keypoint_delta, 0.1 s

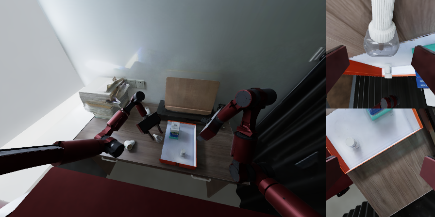R 220 490 355, -15 96 24, 67 -8 74, 92. L -43 660 451, 50 71 -49, 70 0 71, 73. Base. Head 10 42. Camera 704, 0 67 74, 100 0 0

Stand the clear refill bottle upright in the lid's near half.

R500500500497500497504499503 L502509498498500497504500504 B500500500 E500500
